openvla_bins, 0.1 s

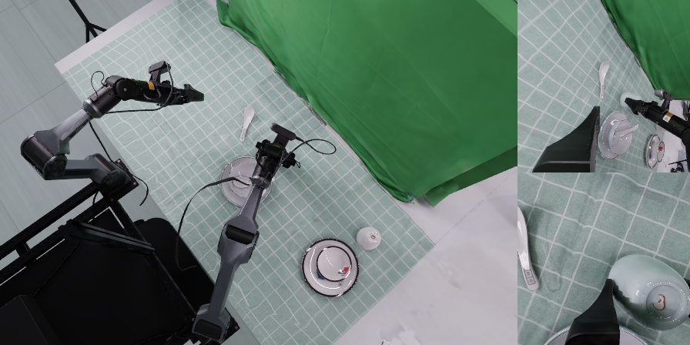R 67 -66 1337, 14 -6 99, 88 46 -10, 67. L -210 -224 1172, 71 1 70, 70 3 -71, 97. Camera 1318, 0 -26 -97

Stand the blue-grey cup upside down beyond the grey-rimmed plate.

128 128 128 128 128 128 67 128 128 128 128 128 128 255
